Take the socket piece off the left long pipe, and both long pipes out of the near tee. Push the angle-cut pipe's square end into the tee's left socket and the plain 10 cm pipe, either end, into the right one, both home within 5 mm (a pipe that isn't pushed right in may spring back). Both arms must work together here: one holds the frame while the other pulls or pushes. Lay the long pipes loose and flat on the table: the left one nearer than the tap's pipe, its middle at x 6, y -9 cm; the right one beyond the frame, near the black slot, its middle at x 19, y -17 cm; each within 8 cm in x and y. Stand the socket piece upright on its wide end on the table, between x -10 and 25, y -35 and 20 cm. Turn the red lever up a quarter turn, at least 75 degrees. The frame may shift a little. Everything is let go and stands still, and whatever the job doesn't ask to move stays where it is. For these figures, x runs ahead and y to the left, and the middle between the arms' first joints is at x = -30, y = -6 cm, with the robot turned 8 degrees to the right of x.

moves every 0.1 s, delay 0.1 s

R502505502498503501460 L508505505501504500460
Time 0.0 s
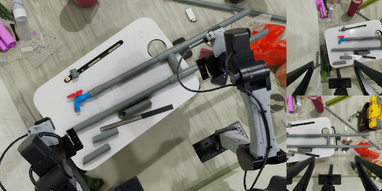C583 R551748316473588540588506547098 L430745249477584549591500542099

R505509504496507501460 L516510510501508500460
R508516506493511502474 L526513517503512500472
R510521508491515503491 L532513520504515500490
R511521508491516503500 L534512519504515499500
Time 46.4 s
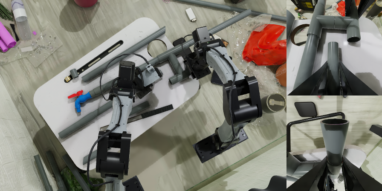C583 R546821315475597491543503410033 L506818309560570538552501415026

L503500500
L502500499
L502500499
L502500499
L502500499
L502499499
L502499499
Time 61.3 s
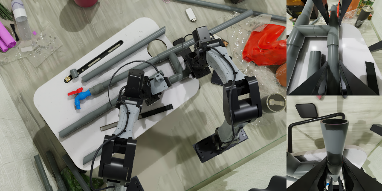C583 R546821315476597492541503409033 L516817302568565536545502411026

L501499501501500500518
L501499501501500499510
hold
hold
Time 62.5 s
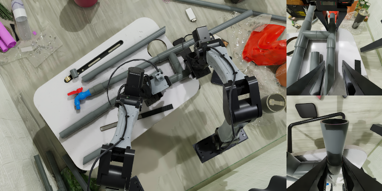C583 R546821315476597492541503409033 L515807299567567533545499411043

L461474486505501499500
L460482484504503499489
L460490481503504499489
L459495481503504498495
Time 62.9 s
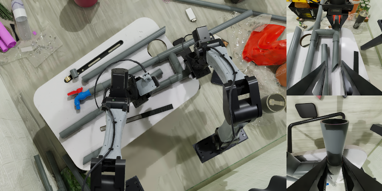C583 R546821315476597492541503409033 L500800297566566536548500412032

L459496484503504498500
L460495486504505498500
L461494490505505498500
L460493494506505499500
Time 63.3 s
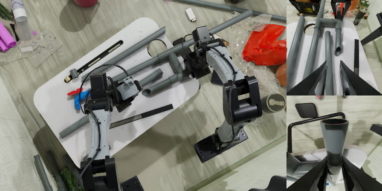C583 R546821315476597492541503409033 L487801293566567534548498412032

L459494499506505499500
L459497499506505499500
L458498499505505498500
L458497498505505498500
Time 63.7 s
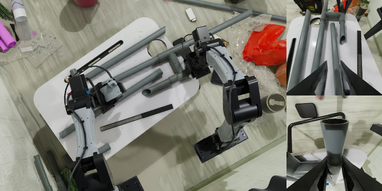C583 R546821315476597492541503409033 L473801292566567534547498412032

L458497500506505499500
L458497500507505499500
L458497499507504499500
L458498499506504499500
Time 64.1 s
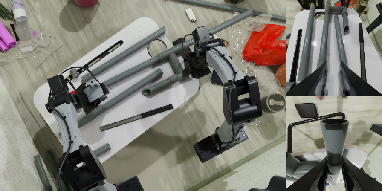C583 R546821315476597492541503409033 L458802291567567532546497411032

L458498499506504499500
L457498499506503499500
L457499499506503500500
L458499499506503500500
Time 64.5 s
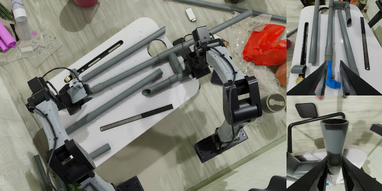C583 R546821315476597492541503409033 L442802291568566532545497411032

L463500499505503500500
L469500498505503500500
L474500497504502501500
L479500497503502501500
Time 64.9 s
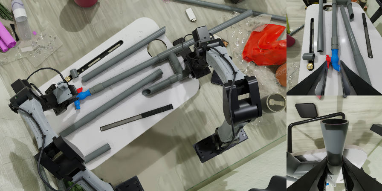C583 R546821315476597492541503409033 L432803291569565533544498410032

L483500497
L485501497
L487501496
L487501496
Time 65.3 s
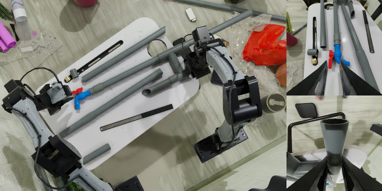C583 R546821315476597492541503409033 L427803291569565533543500410032

L487501495
L488501496
L489501495
L492501496
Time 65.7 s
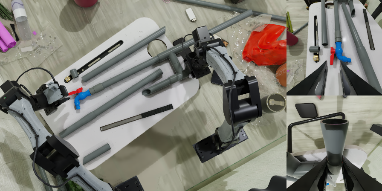C583 R546821315476597492541503409033 L424803291569565533543500410032

L494501496
L496501496
L497501495
L497501495
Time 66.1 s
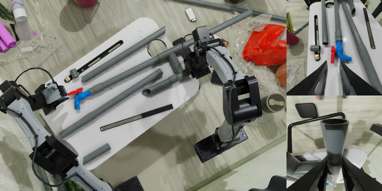C583 R546821315476597492541503409033 L423803291568565533542501409032

L497500495
L498500496
L499501498
hold
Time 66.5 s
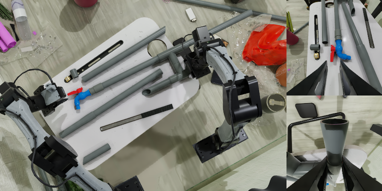C583 R546821315476597492541503409033 L422803290569565533543501410032

hold
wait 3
L499510500499500501500
L497520500498500503500
L498528499498500503500
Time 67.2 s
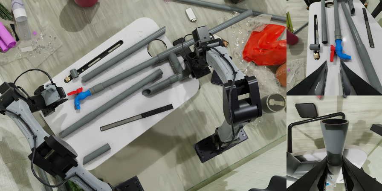C583 R546821315476597492541503409033 L422804290568565533542502409032

L501532496496499502500
L503525495495499501500
L505521497495499500500
L506519499496500500500
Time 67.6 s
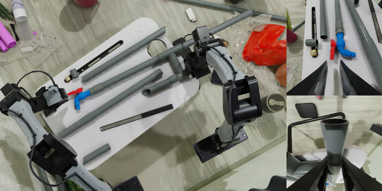C583 R546821315476597492541503409033 L421811290566567533542503410032

L507519500497500499500
L509517500497500499500
L511513502497500499500
L512509503497500499500
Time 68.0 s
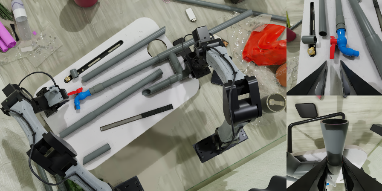C583 R546821315476597492541503409033 L421815290566568533543502410032

L513507505
L514506505
L514506505
L512505503
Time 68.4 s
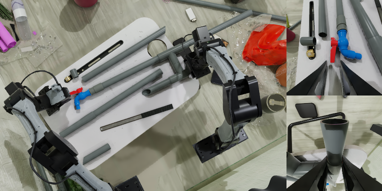C583 R546821315476597492541503409033 L423816291566568533543502410032

L509503502
L507503501
L507503501
L507503501
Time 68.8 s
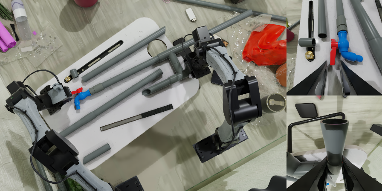C583 R546821315476597492541503409033 L424816292566568532543501410032

L507503501
L506501501
L504500501
hold
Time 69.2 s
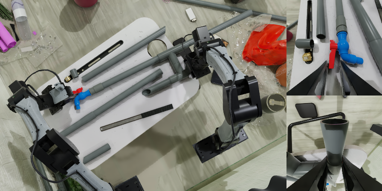C583 R546821315476597492541503409033 L425817292567568531543500410032

hold
L499498500
L499497500
L499497500
L499498500
L499498500
L499498500
L499498500
L499498500
L499498500
L499498500
L499498500
L499498500
L499498501
L499498500
L499498501
L499498501501500501469
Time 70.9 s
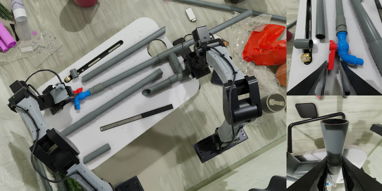C583 R546821315476597492541503409033 L425818292567568531543499410032

L499498501501500501469
L500498500500500500490
L501499500500500499490
L500499500500500500490
